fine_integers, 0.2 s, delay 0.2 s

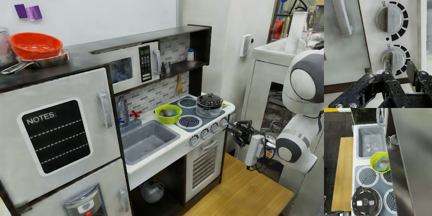R 657 -335 16, 100 2 1, -1 -15 99, 29. Camera 199 424 584, 69 -54 -48, -63 -78 -4
65673,-33488,1575,13015,11392,13387,2942

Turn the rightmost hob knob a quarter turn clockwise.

67253,-33551,1296,12856,11725,13241,2999
